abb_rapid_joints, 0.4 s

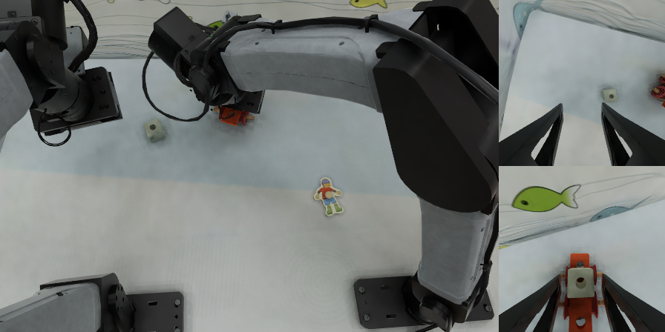R joints 46 119 84 -39 33 61, 371 27 54, 55 -20 -81, -34 -94 1, 58. L joints 4 76 52 -44 -3 -9, 295 255 112, 38 8 -92, 22 -98 1, 55. Camera -8 50 574, 40 -5 -92, -7 -100 3
T_ROB_R: MoveAbsJ [46.2,118.5,83.7,-38.8,32.6,61.0], vmax, fine, tool0;
T_ROB_R: g_MoveTo 57.5;
T_ROB_L: MoveAbsJ [3.5,75.5,52.1,-44.0,-2.9,-8.6], vmax, fine, tool0;
T_ROB_L: g_MoveTo 55.4;

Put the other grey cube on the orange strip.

T_ROB_R: MoveAbsJ [44.7,109.1,82.2,-41.0,32.3,59.1], vmax, fine, tool0;
T_ROB_R: g_MoveTo 58.4;
